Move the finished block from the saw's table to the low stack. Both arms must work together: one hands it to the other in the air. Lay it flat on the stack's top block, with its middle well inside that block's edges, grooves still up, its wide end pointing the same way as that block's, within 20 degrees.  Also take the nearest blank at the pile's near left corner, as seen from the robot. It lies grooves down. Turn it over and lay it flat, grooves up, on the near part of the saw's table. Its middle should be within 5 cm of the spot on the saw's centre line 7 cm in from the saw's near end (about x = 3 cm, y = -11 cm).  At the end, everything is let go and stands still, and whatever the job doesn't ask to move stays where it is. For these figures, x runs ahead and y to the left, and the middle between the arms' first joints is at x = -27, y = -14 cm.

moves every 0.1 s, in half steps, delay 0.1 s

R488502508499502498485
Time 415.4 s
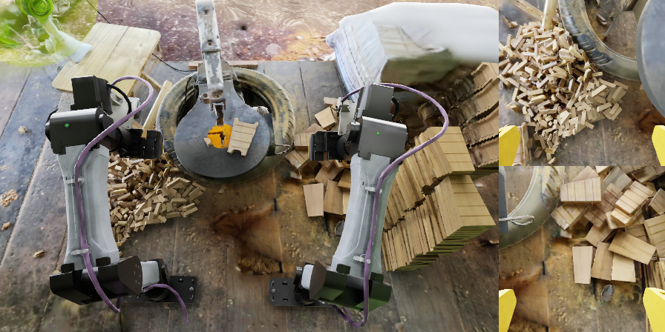C560 R560653352502587548600499496093 L440654355502588547600501494093

R475504517498504497485
R451506531500508493491
R439508541501514490500
R441506545503518491500
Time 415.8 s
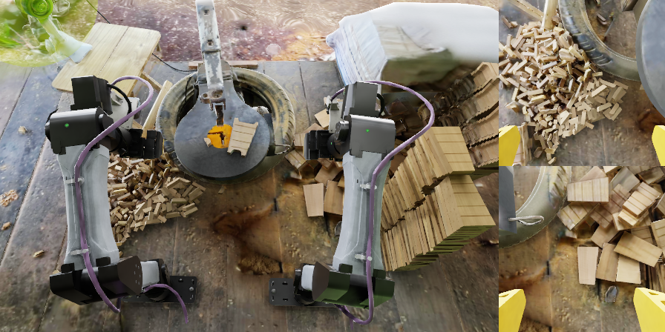C560 R554654354502588547600498499078 L440654355502588547600501494093

R443502541508524490500
R442496539514526488500
R434488537519526489500
R460488530516524492500
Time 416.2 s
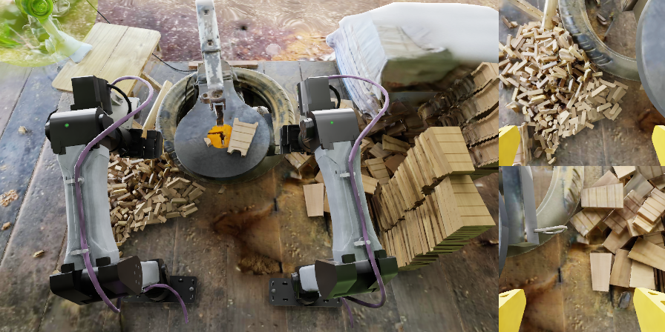C560 R540656359508587548600493497078 L440654355502588547600501494093

R460486527518524495500
R451480523524524496500
R431476522528520495500
R448478520522518497500
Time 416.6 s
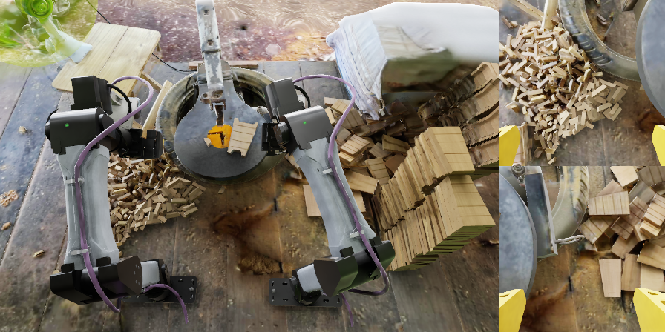C560 R530657361514584552599490491078 L440654355502588547600501494093

R455478518523520499500
R447474514527520501500
R429470509532518500500
R446474510526514502500
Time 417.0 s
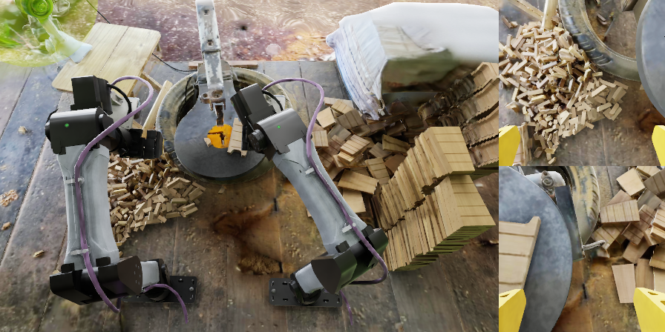C560 R519656361516579559599490487078 L440654355502588547600501494093

R458474509527516504500
R466474506525516505500
R461472502525514505500
R460478501522510504500
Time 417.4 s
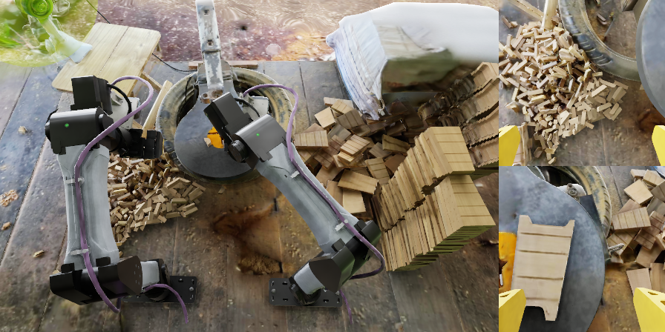C560 R510654361516574565598493484078 L440654355502588547600501494093

R469480504519512504500
R480480506518512502500
R484480506516510502500
R486480504516508502500
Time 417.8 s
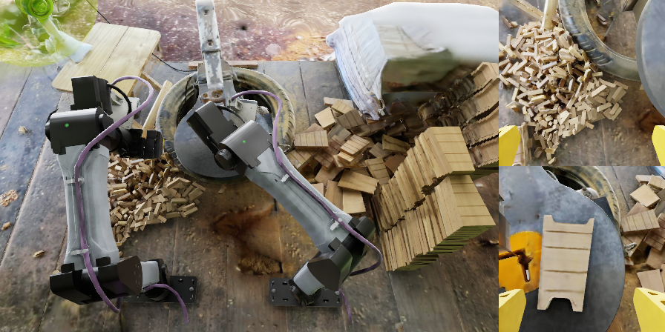C560 R504654360516570569598496482078 L440654355502588547600501494093

R486480504514508503500
R485480503514508503500
R485482503513508501500
R488482503513506501500
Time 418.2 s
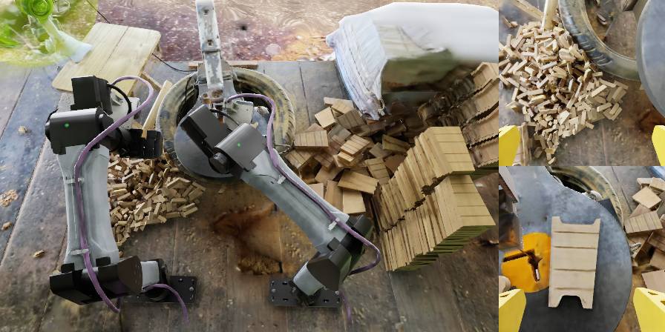C560 R502653359515568571598498481078 L440654355502588547600501494093

R493482504510506501500
R500482507510506501500
R500484507509506499500
R500484507509506499500
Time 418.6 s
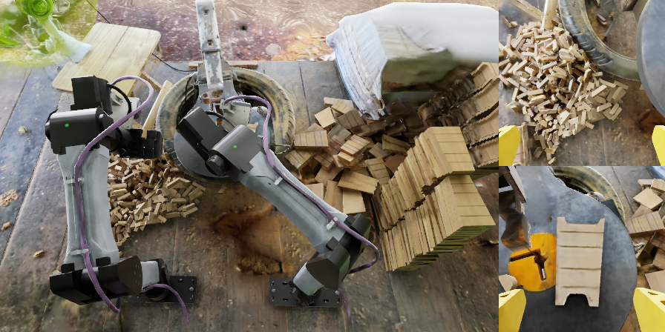C560 R501653359515567573598499480078 L440654355502588547600501494093

R502486506507504500500
R499486506506504498500
R499486506506504498500
R501486504506504498500
R501486504506504498500
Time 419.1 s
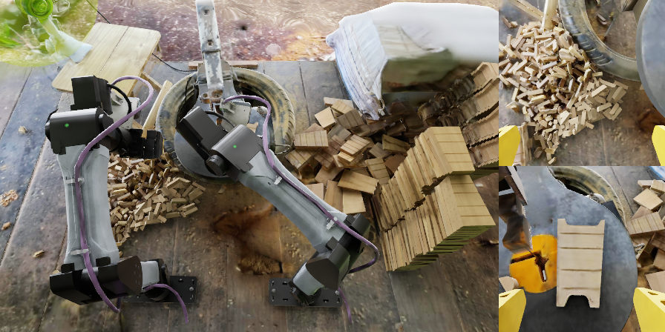C560 R500652359515567573598499480078 L440654355502588547600501494093

R501486504506504498500
R501486504506504498500
R501486504506504498500
R501486504506504498500
R502490503505504497500
R504496502
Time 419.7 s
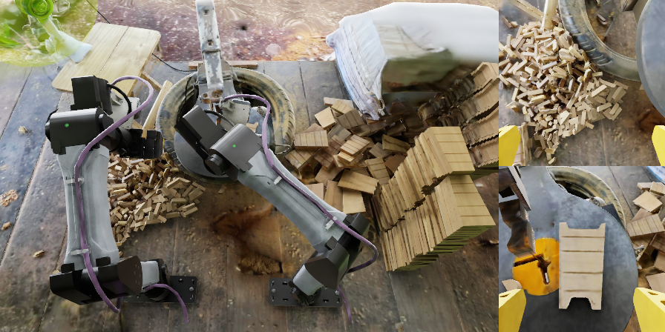C560 R500651360516565574598500479078 L440654355502588547600501494093

R504500499
R504500499
R503500498
R503500498
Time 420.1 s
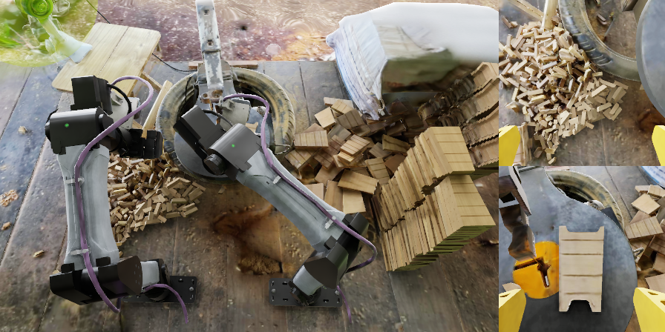C560 R500651360517564575598500478078 L440654355502588547600501494093

R503502498
R503502498
R503502498
R503502498
R503502498
R503502498
R503514501
R502526503499502498500
R502544506499504498500
R501556509
R502550511501506502500
R502532511503506505500
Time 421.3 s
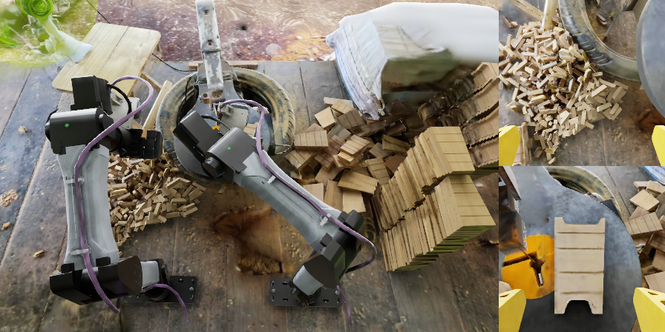C560 R500657360519565573597497477078 L440654355502588547600501494093

R502522511504504507500
R503522508503504505500
R505524504
R507522503
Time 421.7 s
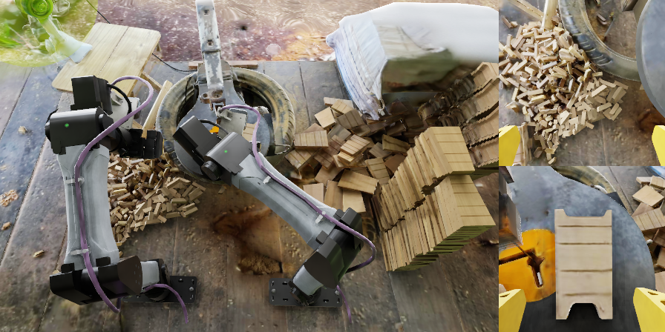C560 R499661361520565573597497476078 L440654355502588547600501494093

R507516503
R508514502
R508514502
R509512499
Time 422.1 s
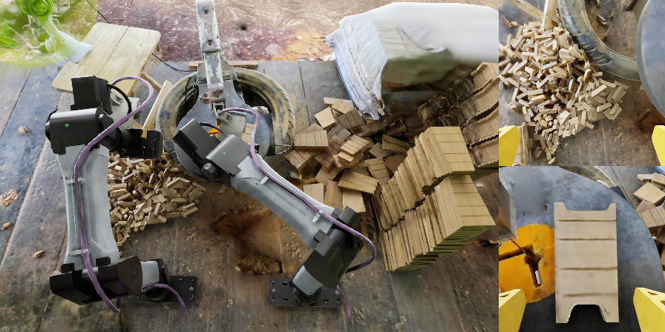C560 R499664361520565573597497476078 L440654355502588547600501494093

R509506499
R509498499503502505500
R510498501505502504500
R512498499
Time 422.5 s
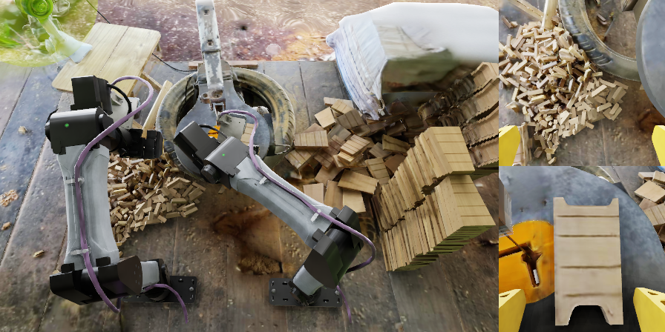C560 R499665362520565573597497476078 L440654355502588547600501494093

R512498499
R512498497
R512498497
R512498497
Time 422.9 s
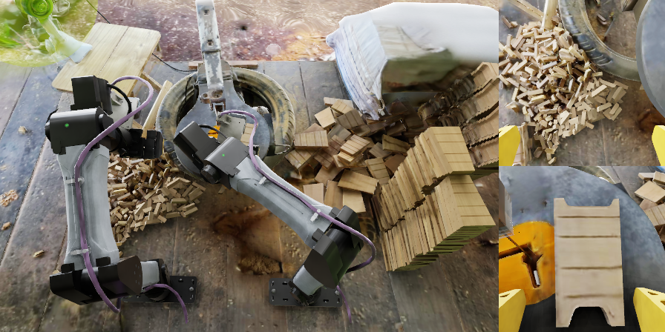C560 R499665362520565573597497476078 L440654355502588547600501494093

R513496498
R513496498
R511494498
R511492498
R511492498
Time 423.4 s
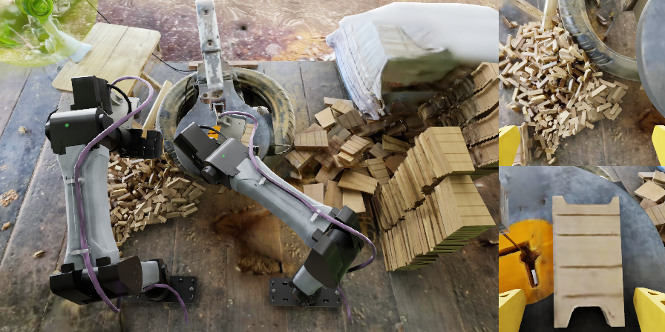C560 R499666362520565573597497476078 L440654355502588547600501494093

R511492498
R511494498
R511492498
R509492499
R507494500
R507496500
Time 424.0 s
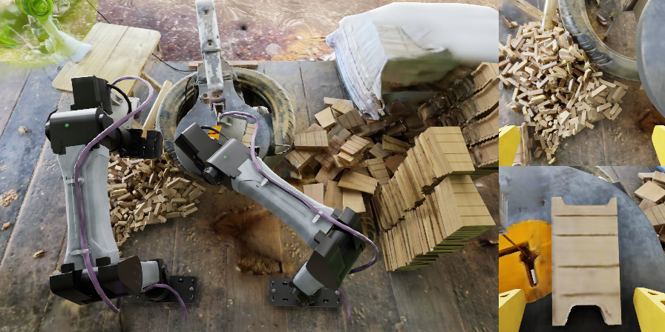C560 R499665361520565574597498476078 L440654355502588547600501494093

R507496500
R507496500
R507496500
R507496500
R507496500
R507496500
R507502500
R506508501
R503514501
R501516502
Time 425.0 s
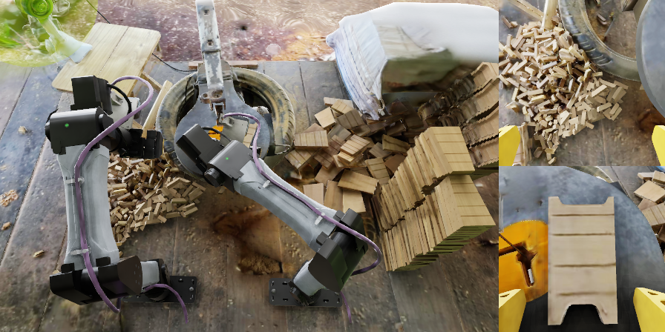C560 R500666361519564574597499476078 L440654355502588547600501494093

R501518502
R501520502
R500524500
R500528500
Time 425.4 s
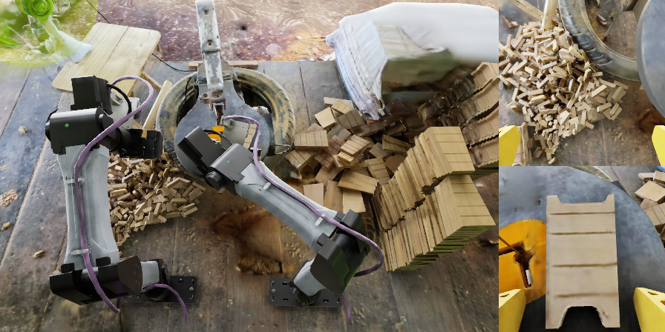C560 R500667361519563575597501475078 L440654355502588547600501494093

R500500500500500500500
R500500500500500500500
hold
hold
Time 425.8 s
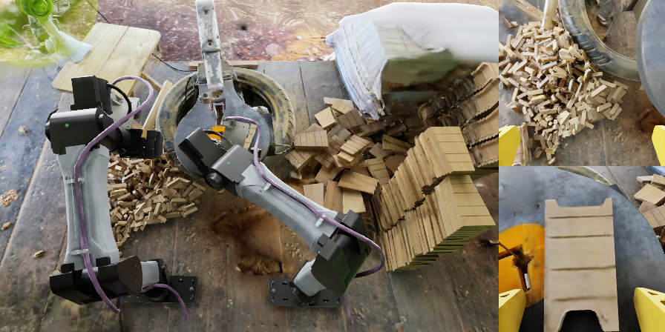C560 R500667362520561577597501474078 L440654355502588547600501494093

R499502498497500499460
R499502498497500499460
R500502500499500498460
R499502498497500499460
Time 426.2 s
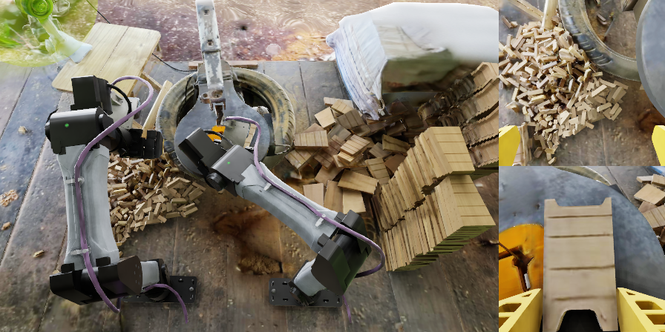C560 R500667362520561577597501474050 L440654355502588547600501494093

R499502498497500499460
R500502500497500499460
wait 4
R503492498499496498490
R507484496502492499490
R516464492507482496490
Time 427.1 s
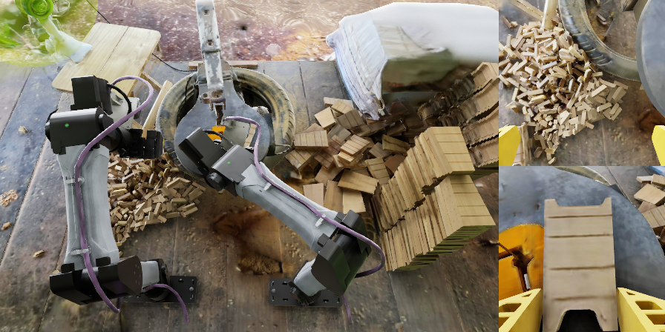C560 R501667362520561577597501474050 L440654355502588547600501494093

R526446485512474492490
R531442482520468487490
R527446482527466482490
R521462481531468474490
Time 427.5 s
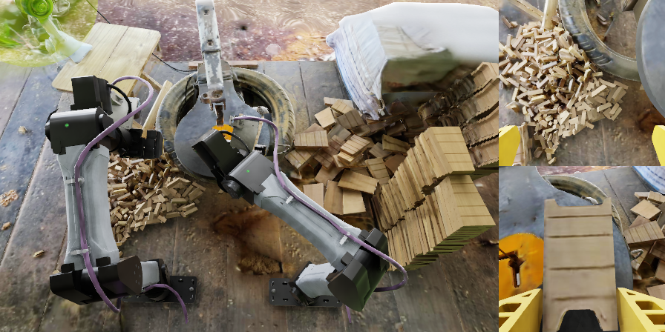C560 R506659359514556582599499483050 L440654355502588547600501494093

R519470482536472471490
R524472479541478468490
R528470477545482467490
R533470471548486468490
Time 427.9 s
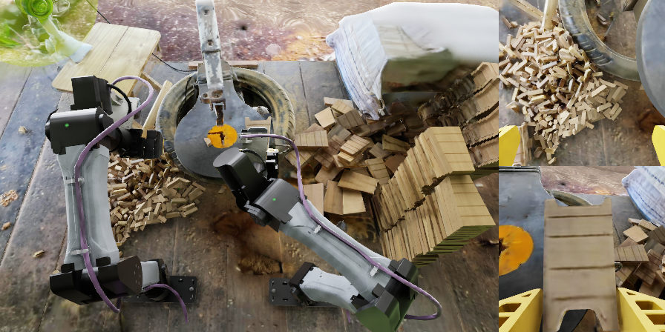C560 R513659354511542590599487494050 L440654355502588547600501494093

R539472469551490468490
R523474473547490469490
R504472478545488470490
R458464492540480473490 L509494499502498496500
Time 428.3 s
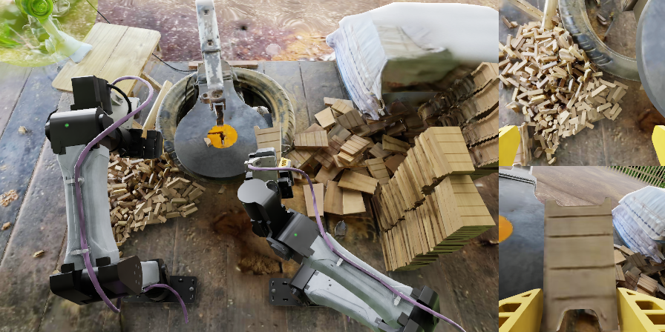C560 R521659348510521597596471496050 L440654355502588547600501494093

R426462501537474475490 L517488501504496492500
R430458506529476485490 L517488501504496492500
R423458504528474488490 L537474497509492484500
R411464500529470485490 L552460494513488477500
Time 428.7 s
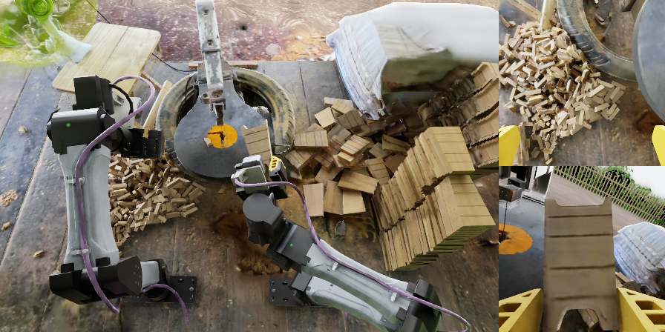C560 R514656347503506600592460500050 L441654355503588547600499494093

R415470495523470487490 L552456494515488476500
R410470488526468485490 L560442489518486469500
R406466481530466484490 L568432483519484461500
R422466480529470490490 L559440484517486464500
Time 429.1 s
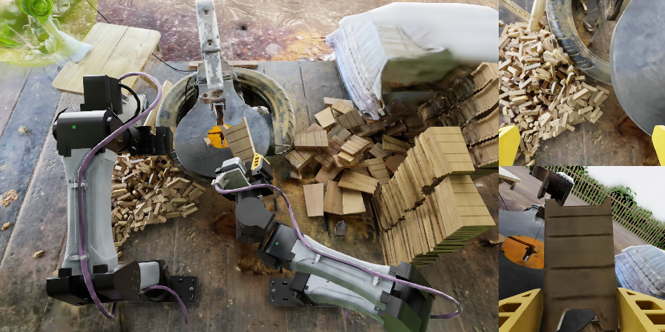C560 R504655347493498600587450505050 L448651354509586550600491499093

R422466473531470489490 L564438477515486461500
R423464467534470489490 L569436473513484458500
R434466470529472493490 L559444477512488463500
R446472474527476494490 L558442471509488460500
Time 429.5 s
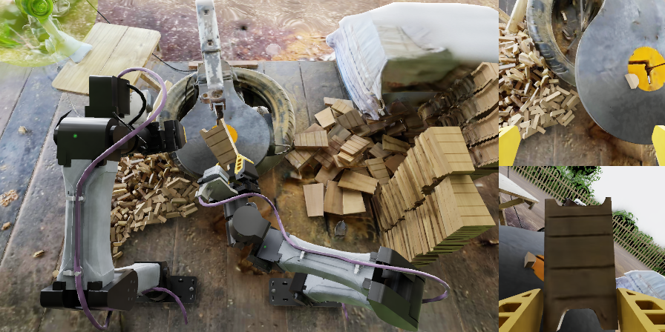C560 R494653344483489598582443508050 L458644352519581555597476503093

R463472477523480499490 L554444469507488459500
R464478476521480498490 L555444470508492461500
R467484479515482497490 L548448468507494464500
R472488483512484499490 L539454469505494468500
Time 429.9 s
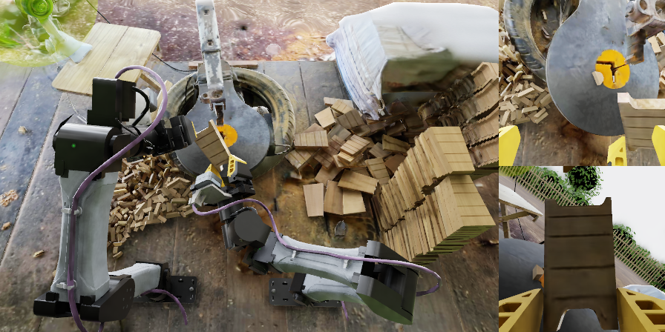C560 R491651343479482596580440507050 L465639349528577558592461507093

R474490486509486499490 L534456472504494471500
R474494486509486499490 L532458476504496473500
R474496486508486497490 L526464478504498478500
R474496486506484498490 L523466480504498481500
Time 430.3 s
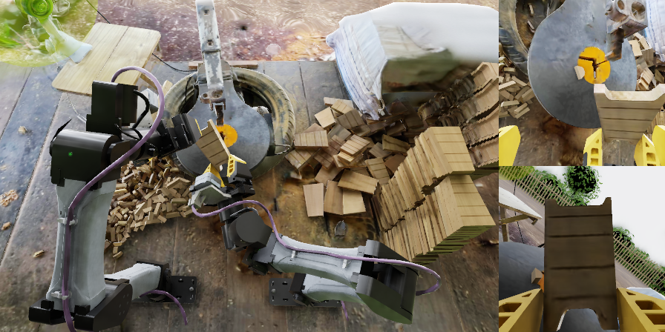C560 R491650342479481596580440506050 L469635346534574559587452510093

R474496486506484498490 L522468478505500482500
R474498486506484498490 L522466478505500482500
R475498488506486498490 L520466477505500482500
R475498488506486498490 L517468479506500484500
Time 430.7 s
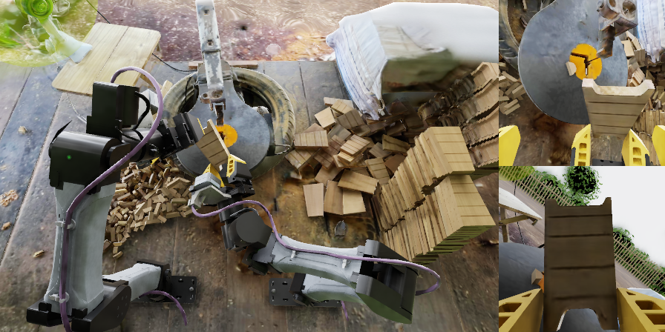C560 R491650342478480596580440506050 L471634345537572559584448512093

R475498488506486498490 L514472481506502487500
R475498488506486498490 L512476485505502489500
R475498488506486498490 L511478488506502491500
R475498488506486498490 L509478489506502491500
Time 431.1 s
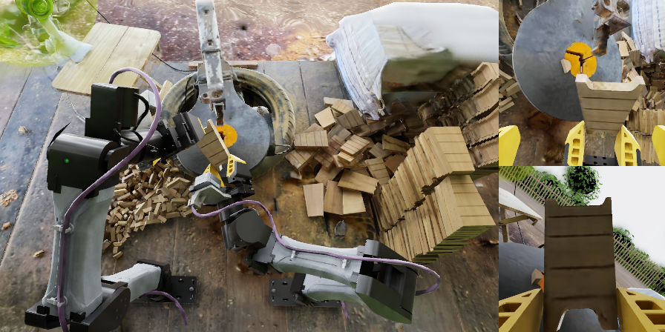C560 R491650342478480596580440506050 L472633344538571559583445512093

R478498488506486498490 L509478489506502491500
R484498491504490499490 L507478488507502493500
R492498496503494501490 L507478488507502493500
R495498496 L507478488507502493500
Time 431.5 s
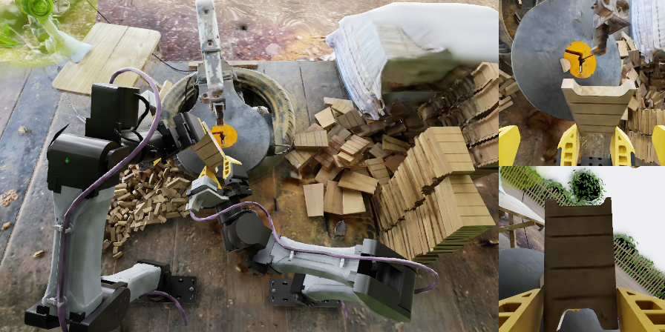C560 R488650341473479594579439509050 L472633344539571559582445513093

R496500498 L508478490507502493500
L508480490506502494500
L508480490506502494500
L508480490506502494500
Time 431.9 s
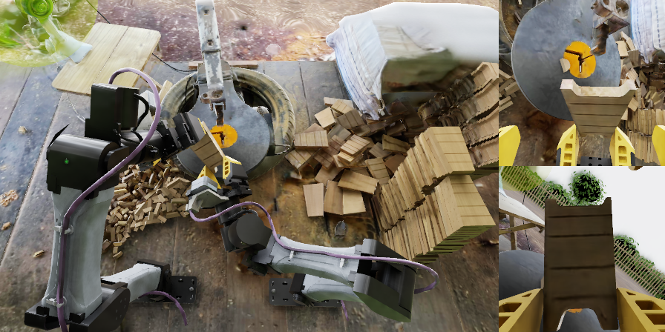C560 R488650341472478594579440509050 L472633344539571559582445513093

L506480491506502494500
L506480491506502494500
L506482491506502494500
L506484491506502494500
L506484491506502494500
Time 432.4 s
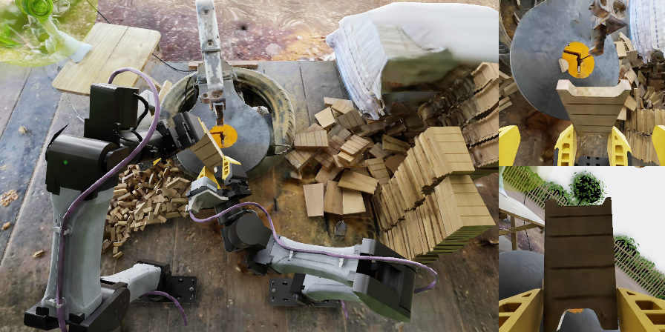C560 R488650341472478593579440510050 L472632344539570559582444512093

L506486491504502495500
L506486494504502495500
L506486494504502495500
L506486494504504495500
L506486494504504495500
L506486494504502495500
L506488494504502495500
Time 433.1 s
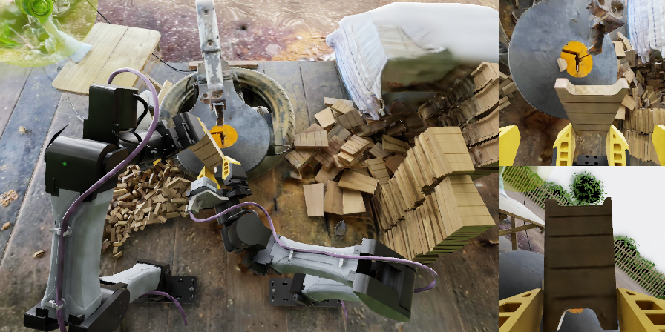C560 R488650341472478593579440510050 L472632343540570559582443512093

L506488494
L507494503504502495491
L511500509506500494491
L517512522507500493494
L521520532507500493500
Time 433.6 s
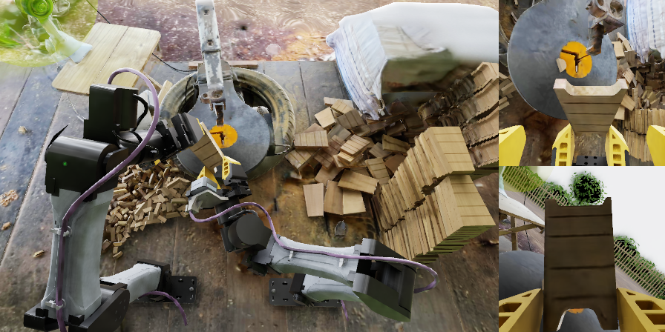C560 R488650341472478593579440510050 L473632344540569559581443512084

L519518535508498494500
L513506530508498494500
L511502527509496496500
L508502523509496496500
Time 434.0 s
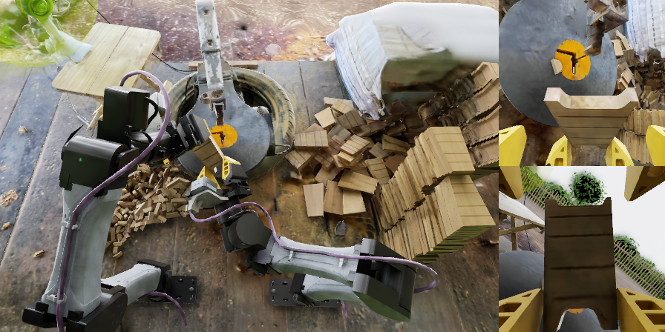C560 R488650341472478593579440510050 L476636347542569559580441511084

L508506523508496497500
L506506523506496498500
L503502519507496500500
L504506521507496500500
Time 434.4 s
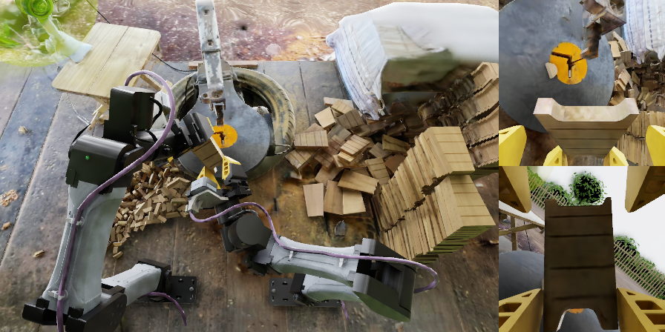C560 R488650341472478593579440510050 L478637349544567559579440510084

L504510521506496501500
L503508519506496501500
L500502514506496501500
L497500514504496499500
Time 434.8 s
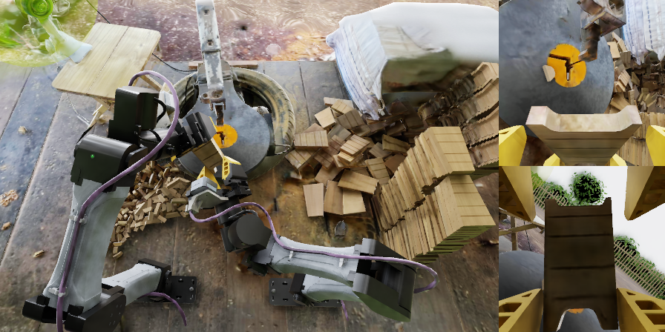C560 R488650341472478593579440510050 L479638350544567560579440509084

L496502512503496501500
L498502511
L498504511
L498502511
L498502511
L498504511
L498504511
L496502512
L497504509
L498504511
L498504511
L498504511
L498504511
L498502511
L497502509
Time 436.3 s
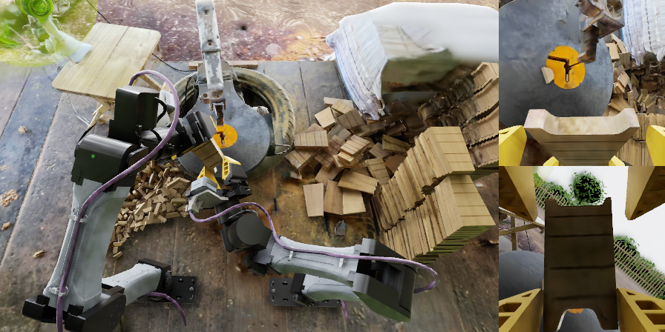C560 R488650341472478593579440510050 L479638351544566560579439509084

L497502507
L497502507
L498502504
L498502504
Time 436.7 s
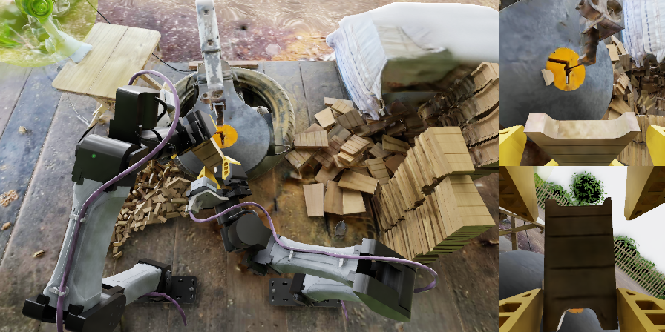C560 R488650341472478593579440510050 L479638351544566561579439509084

L498502504
L498502504
L498502504
L498502504
L498502501500500500460
L502500499500500500460
L502498499500500500460
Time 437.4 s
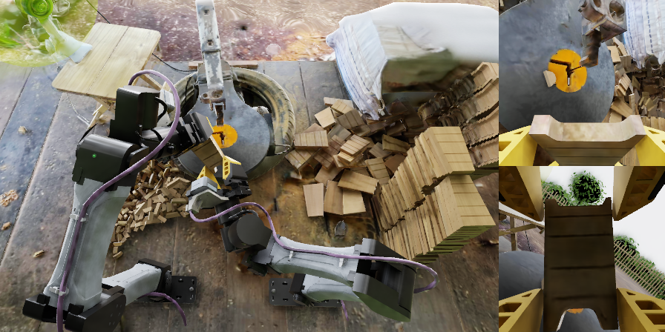C560 R488650341472478593580440509050 L478639352543566562579440510066

L502498499500500500460
L502498499500502500460
hold
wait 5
R497502499499498498530
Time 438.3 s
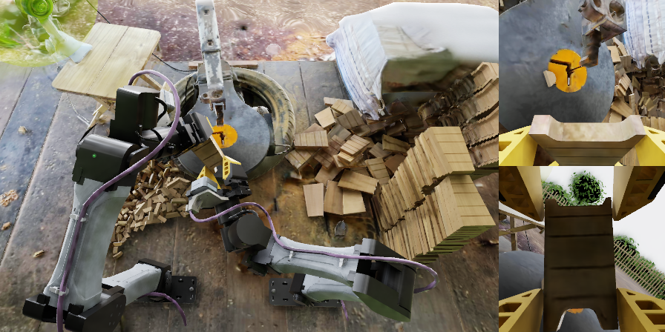C560 R488650341472478593580440509050 L478639352543566562579440510066

R497502499499498498530
R499502498499498498526
hold
L501496497
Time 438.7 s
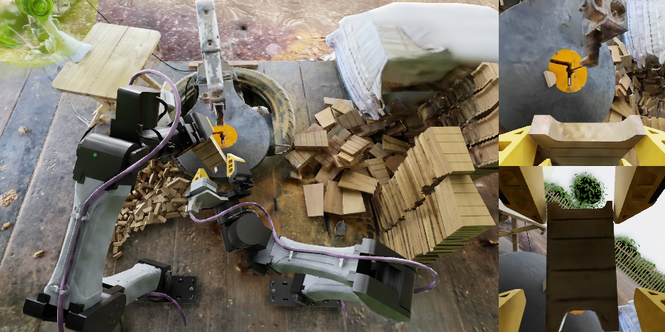C560 R487650341471478593579440510078 L478639352543567561579440510066

L501496497
R506504487 L501496497
R511506473 L501496497
R525508454494504499500 L501496497
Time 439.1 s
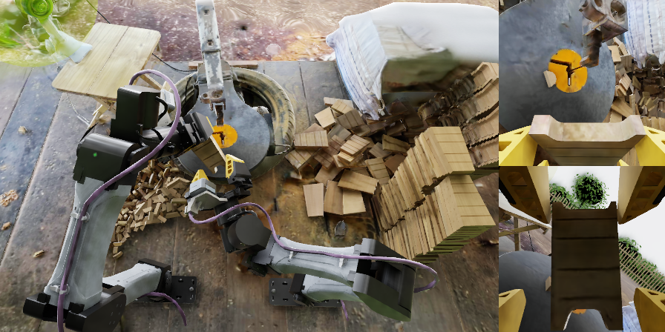C560 R486651339469478593578439512078 L478639352543567561579440510066

R542506448492512498500 L501496497
R559502455487518494500 L487506499501500504490
R569506470481526486500 L472516502499500510490
R572512493479528480500 L451536502497500521490
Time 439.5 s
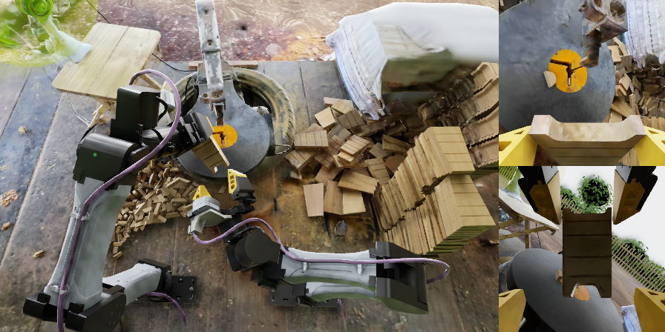C560 R489650330467481592578440516078 L478639352542567561580440510066

R565514504482530476500 L432552502493502529490
R554508509483528478500 L428566497488504532490
R547496526484526484500 L426578490482506534490
R543488543484526487500 L426584482479510533490
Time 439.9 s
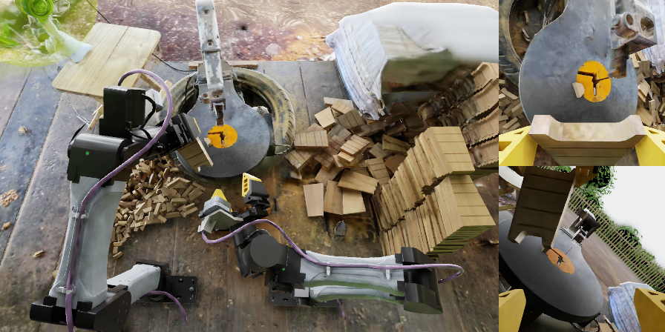C560 R497652329474491596572432513078 L468642354533571563586450511066

R542484559485528488500 L423586479476510533490
R532488548488520493500 L446572481481512525490
R529494550487516494500 L450570476477514523490
R532498558482516495500 L444572470476514521490
